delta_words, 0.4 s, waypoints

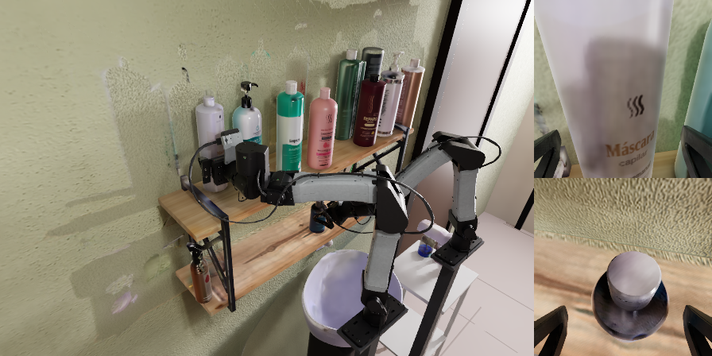R 205 785 1009, -68 51 52, 60 0 80, 94. L -128 476 854, -54 1 84, 84 -1 54, 98. Camera 1325, 0 54 84, 100 -1 0

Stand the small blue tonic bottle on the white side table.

R left 15 down 15 away 12 tipnear 1 ccw 2 tipright 1 close 1 L left 15 down 2 away 15 ccw 1 open 1
